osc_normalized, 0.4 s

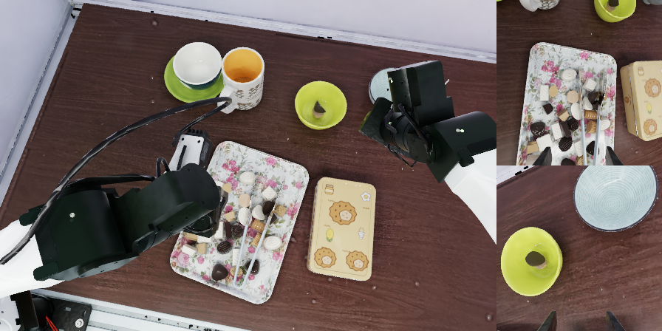R 463 -190 142, 50 9 -86, -25 -94 -24, 39. L 257 84 199, 46 -31 -83, -9 -95 31, 43. Camera 147 2 753, 29 6 -95, 18 -98 0

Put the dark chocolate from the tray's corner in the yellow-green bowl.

done
